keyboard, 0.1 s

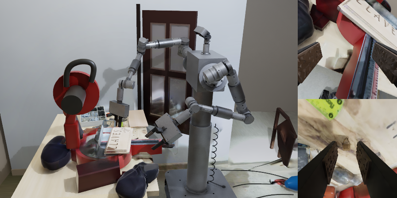R -216 811 1691, -10 99 -12, 78 1 -63, 27. L 11 715 1285, -77 63 -7, -40 -39 83, 78. Camera 847, 0 34 94, 100 0 0

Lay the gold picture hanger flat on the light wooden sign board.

R> a1 f2 s1 x1
